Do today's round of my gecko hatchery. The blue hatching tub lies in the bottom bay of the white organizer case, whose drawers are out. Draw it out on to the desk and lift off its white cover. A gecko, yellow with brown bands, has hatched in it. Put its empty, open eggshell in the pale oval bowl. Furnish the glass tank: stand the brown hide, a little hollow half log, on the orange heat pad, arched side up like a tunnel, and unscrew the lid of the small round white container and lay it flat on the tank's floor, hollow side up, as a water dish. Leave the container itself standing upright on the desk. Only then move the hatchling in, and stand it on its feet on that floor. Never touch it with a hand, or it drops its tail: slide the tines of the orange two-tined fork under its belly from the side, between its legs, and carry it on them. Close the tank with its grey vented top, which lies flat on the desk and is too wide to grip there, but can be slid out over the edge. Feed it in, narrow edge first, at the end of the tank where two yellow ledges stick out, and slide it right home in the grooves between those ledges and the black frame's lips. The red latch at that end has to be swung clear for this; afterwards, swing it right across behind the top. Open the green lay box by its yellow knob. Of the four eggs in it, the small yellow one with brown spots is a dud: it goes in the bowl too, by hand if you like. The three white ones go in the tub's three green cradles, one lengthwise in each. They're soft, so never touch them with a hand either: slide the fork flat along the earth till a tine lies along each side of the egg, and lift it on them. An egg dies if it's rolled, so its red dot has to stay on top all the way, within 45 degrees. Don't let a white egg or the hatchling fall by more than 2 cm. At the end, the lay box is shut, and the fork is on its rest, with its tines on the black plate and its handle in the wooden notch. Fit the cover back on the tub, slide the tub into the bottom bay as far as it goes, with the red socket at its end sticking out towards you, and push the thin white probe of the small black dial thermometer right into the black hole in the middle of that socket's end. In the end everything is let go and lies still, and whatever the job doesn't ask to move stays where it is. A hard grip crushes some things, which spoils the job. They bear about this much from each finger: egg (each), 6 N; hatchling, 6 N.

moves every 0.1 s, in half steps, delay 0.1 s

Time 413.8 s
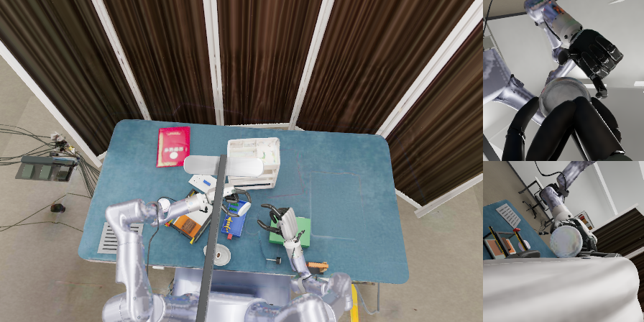C563 R523764330402495519514416553065e583758263 L505764336573505432566469568059e425710315

L459526520529506523490
Re502494510 L457528520527504523490
Re503494512 L455532520527504523490
L451538522527506523490
L447542522527506523490
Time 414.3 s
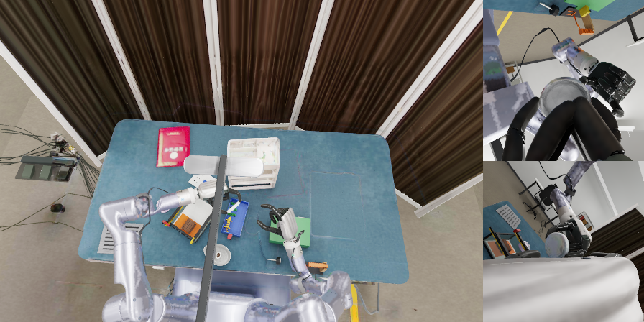C563 R523764330402495518514416553066e583758264 L494773341565537433576468556059e423706315

L445542523529504521490
L445542523527504521490
L447544522525506521490
L467526514515504513490
L468528509515502513490
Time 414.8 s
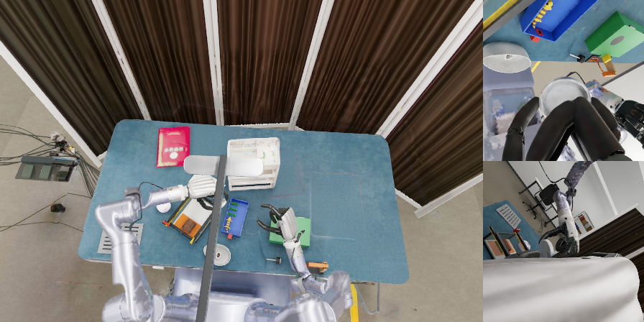C563 R523764330402495519514416553066e583757264 L481783346554561442584470546059e420707314

L455538516523504519490
L467528514515502513490
L467528514517504513490
L457538516523506519490
L449544518525504521490
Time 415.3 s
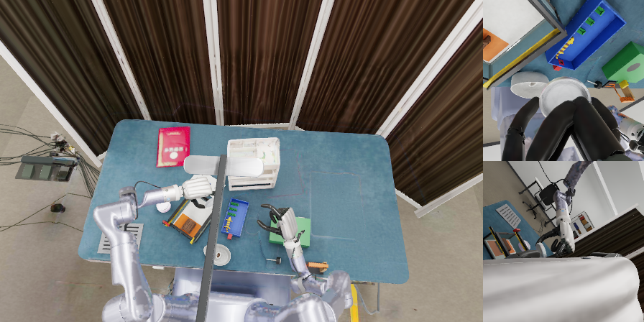C563 R523764330402495519514416553066e583757264 L472791350541579454590475537059e419708314

L451542518525504521490
L453542516525504523490
L457542514525506523490
L463538512523504521490
L468534509523504519490
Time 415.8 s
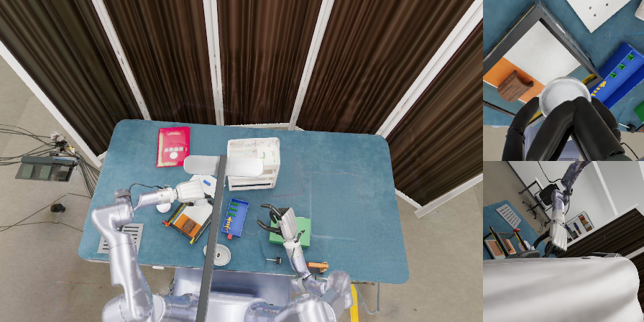C563 R523764330402495519514416553066e583757264 L460801355521594475595486527059e417710313

L480522505513502511490
L484520505512500509490
L486520505517502513490
L488520501511502512490
Re502496510 L492512504508502508490
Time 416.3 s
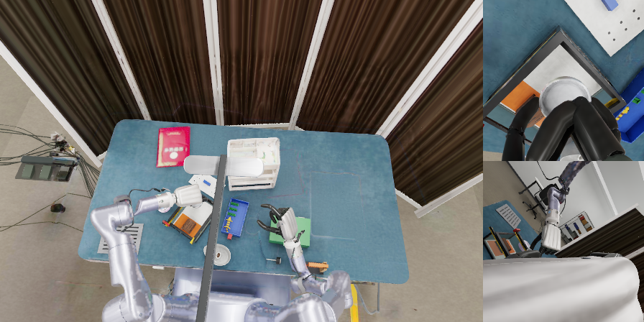C563 R523764330402495519514416553066e583757265 L456807356509599488597494522059e416710313

Re500494510 L496510504510500508490
L498514500510502508490
L498514500508502508490
L498514502510502510490
L500512498508500508490e492500498
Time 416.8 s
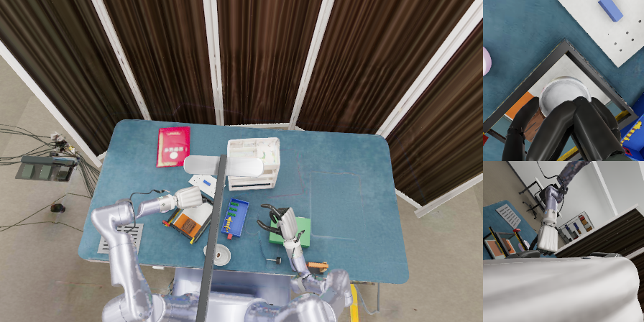C563 R523764330402495518514416553066e583757266 L454810357501600498598500520059e416711313

L502506498e492500496
hold
L496500502
hold
hold
R506496496489504488466 L498522500498500498490
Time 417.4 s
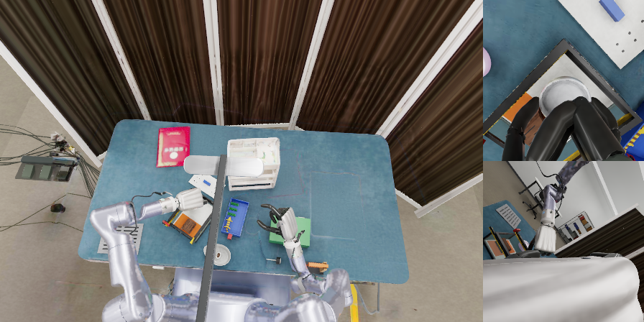C563 R523764330402495519514416553066e586755265 L455811357500600500598500520059e416713312

R512490491479510477466 L496544498
R525502483473512475487 L500558492
R533518476473512475500 L504560490
R545532472473512475500 L506546492
R551538468473512475500 L502534492
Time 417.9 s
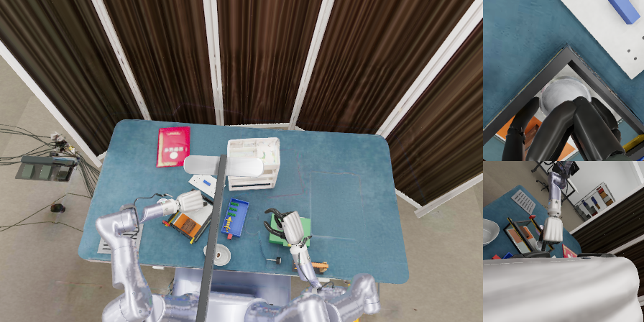C563 R530766326406522527502427568035e600742259 L454822357500600499598500520059e416722310

R531524479483508485500 L502514496
R529524479485506489500 L502506496498500500514
R541534470481510483500 L502502496498500500513
R541532474483510485500 L502502498500502500509
R539532472483508487500 L504482500
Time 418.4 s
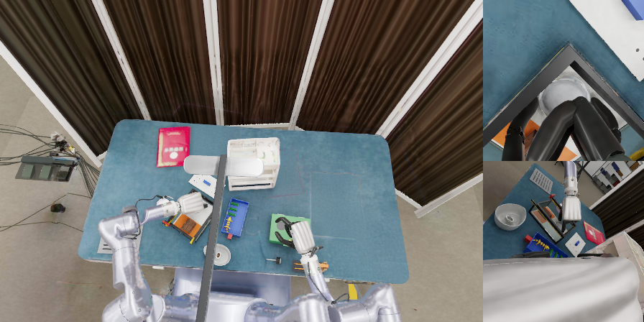C563 R539773319414540530498438579035e607733252 L454824357500600499598500520062e416723310

R547536468481508483500 L504460500
R545534470483508483500 L502454504
R543534470483508483500 L502452508
R546538466481510483500 L502450504
R545534468483510485500 L500452504
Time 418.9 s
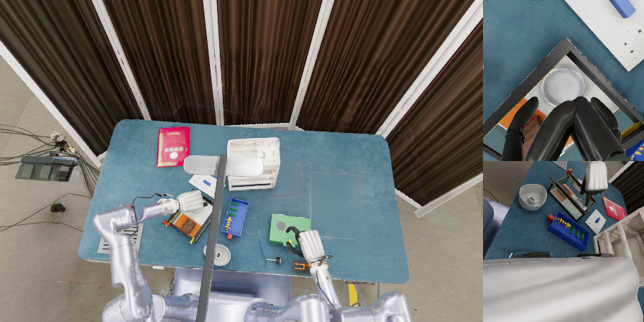C563 R551782311424558528495452587034e610724246 L455814356500600498598500520062e415715312

R545532468481510485500 L496456502500494496515
R548534466479510481500 L494456498498488492515
R543530470483508483500 L494462498498490492508
R541530468483508485500 L477470487496484490500
R546534466479512481500 L461476474493476486500
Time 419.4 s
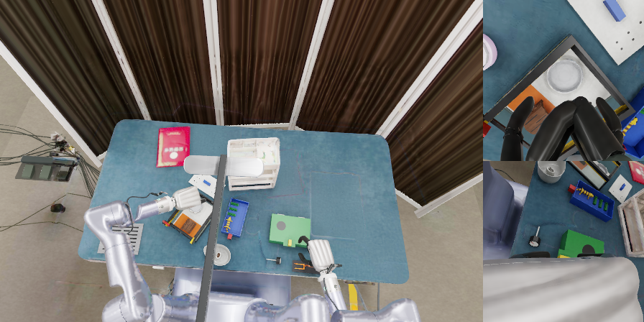C563 R562790304437574524496466594034e611717242 L453805355506600496596495528074e412706311

R537526472483510485500 L463486478495480488500
R529522477483508489500 L459490474495482488500
R533526474481508485500 L450488464493480486500
R533524474483510485500 L446492462493480488500
R527522479483510485500 L446490462495482488500
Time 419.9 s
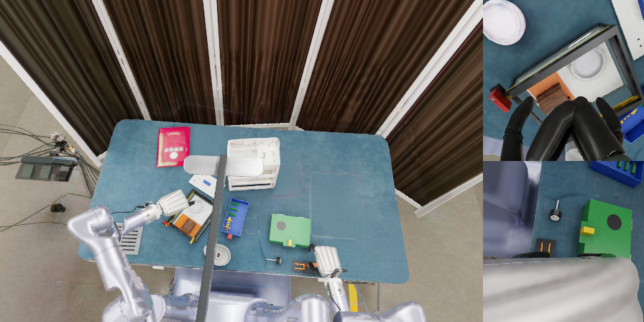C563 R572797297451586516500481598034e612712240 L441802347519598493588487546074e402705306

R523522483483510485500 L444490459493480486500
R521522485483510485500 L442490459493480488500
R514522489483510485500 L444488459495480488500
R508522494483510485500 L442486457493478486500
R500520498485508489500 L448488462493480488500
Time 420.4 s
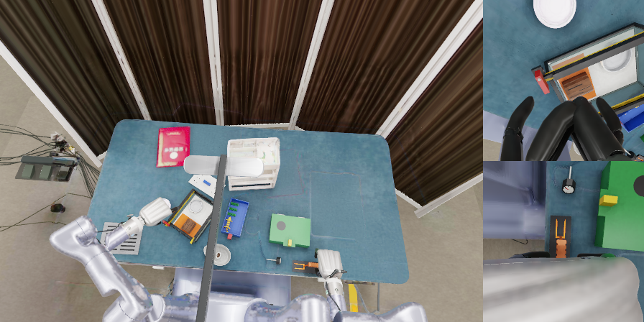C563 R578803293468595505506497600034e612712240 L427799336531595492576480562074e393706298

R498510500492506496500 L452488466495480488500
R496502502 L458488468495482488500
L463492472496484490500
R496498502 L473492479496488492500
R496498502 L479494483498490494500
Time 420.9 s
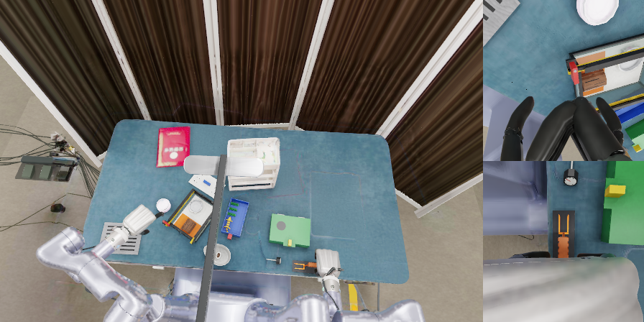C563 R578804293470595502508500600034e612715242 L417797329541591493564476573074e387707291

R496500502 L481496487498490494500
L485498487498490494500
L488496491498492496500
L488496491498494494500
L488498493500494496500
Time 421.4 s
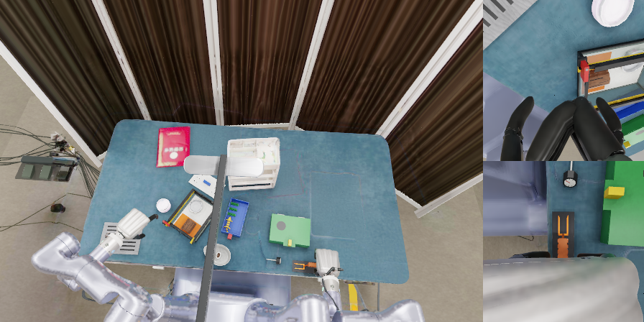C563 R578804294470595502508500600034e612715242 L413796326546589495557475578074e384707288

L488500491500494496500
L494498492498494496500
L496500496
hold
hold
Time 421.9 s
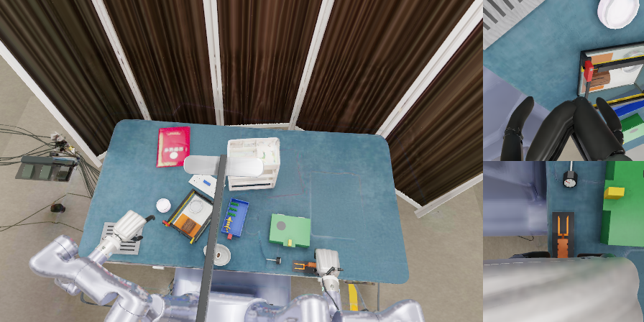C563 R577804294470595502508500600034e612715242 L412796325548588496554475580074e383708287

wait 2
R500512500
R500522500
R500524498
R498518498
R498514500
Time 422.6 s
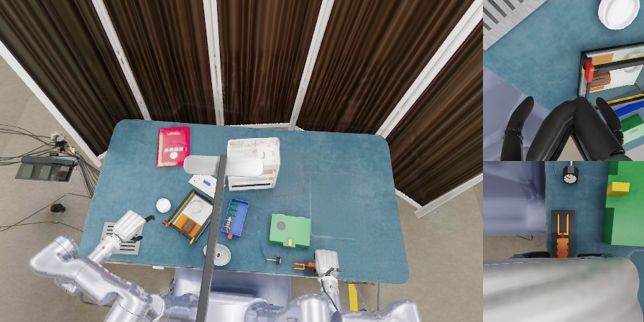C563 R578808294470595503508500600034e611718242 L412796325548588496554475580074e383708287

R498514500
R498516500
R498516498
R498512498
R498504498500500500467
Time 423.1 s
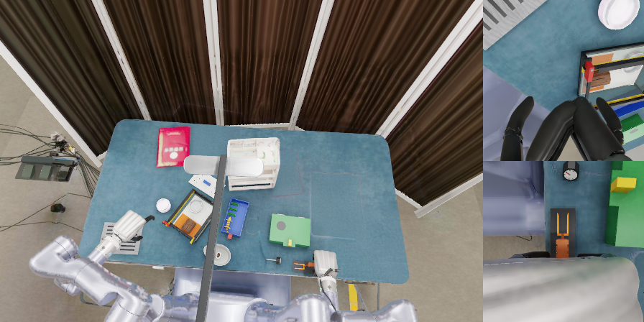C563 R578812294470595503508500600034e611721242 L412796325548588496554475580074e383708287

R498502498500500500467
R500500498500500500491
R500500498500500500491
R502500498500500500490
hold
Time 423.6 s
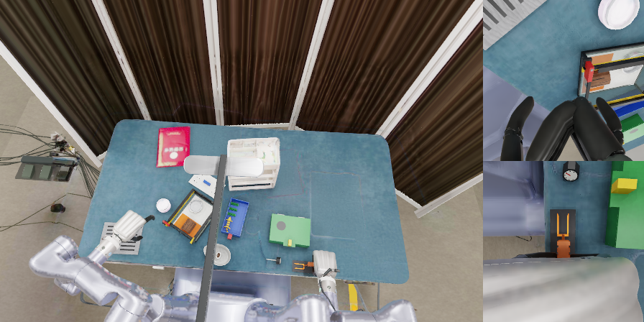C563 R577812294470595503508500600013e611721242 L412796325548588496554475580074e383708287

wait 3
R500486500
R500470498
R502462500
R502464500
R502480500
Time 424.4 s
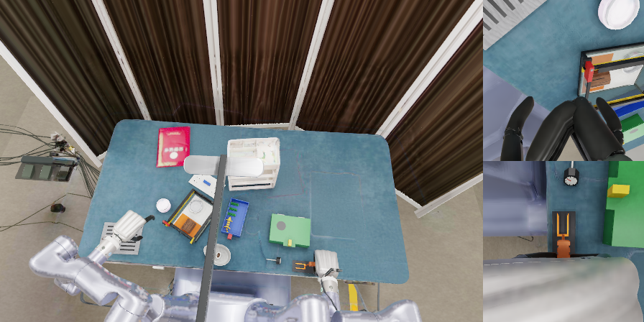C563 R577805293470595503508500600013e612716242 L412796325548588496554475580074e383708287

R502494500
hold
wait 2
R489480513501490512490
R477462523503480522490
R466452540505472522490
